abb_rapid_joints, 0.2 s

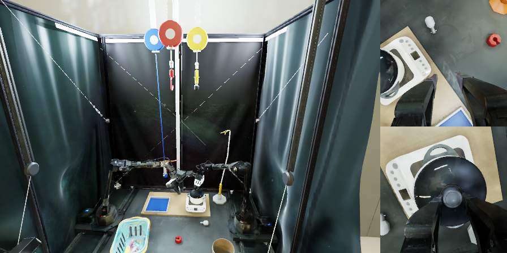R joints -41 3 20 8 52 -29, 242 -146 135, 11 26 -96, 97 -26 4, 26. L joints 21 14 -7 -30 61 61, 104 -36 218, -27 -50 -82, -86 51 -3, 26. Camera -999 -168 1026, 96 6 -28, 6 -100 1
T_ROB_R: MoveAbsJ [-41.0,2.5,20.0,7.7,51.6,-29.0], vmax, fine, tool0;
T_ROB_R: g_MoveTo 26.4;
T_ROB_L: MoveAbsJ [21.4,13.6,-7.3,-30.0,61.2,61.1], vmax, fine, tool0;
T_ROB_L: g_MoveTo 25.5;

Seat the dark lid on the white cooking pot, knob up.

T_ROB_R: MoveAbsJ [-40.4,2.5,19.9,7.6,51.7,-28.8], vmax, fine, tool0;
T_ROB_R: g_MoveTo 42.4;
T_ROB_L: g_MoveTo 26.4;
